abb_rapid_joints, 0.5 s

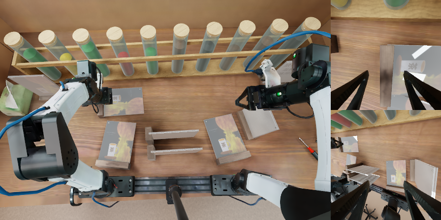R joints -12 82 81 -84 -24 -16, 258 -239 242, 17 37 -91, 10 -93 -36, 72. L joints 4 104 60 -34 -7 1, 351 304 50, 20 14 -97, 12 -99 -12, 72. Camera 62 27 786, 31 -1 -95, -2 -100 0
T_ROB_R: MoveAbsJ [-11.7,82.3,81.1,-84.1,-23.6,-16.0], vmax, fine, tool0;
T_ROB_R: g_MoveTo 71.6;
T_ROB_L: MoveAbsJ [4.3,103.6,60.5,-34.4,-7.5,0.6], vmax, fine, tool0;
T_ROB_L: g_MoveTo 71.8;

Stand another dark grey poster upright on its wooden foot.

T_ROB_R: MoveAbsJ [-14.0,77.3,67.7,-73.2,-43.3,-6.8], vmax, fine, tool0;
T_ROB_R: g_MoveTo 71.8;
T_ROB_L: MoveAbsJ [4.7,104.6,59.6,-33.5,-6.8,1.8], vmax, fine, tool0;
T_ROB_L: g_MoveTo 72.1;
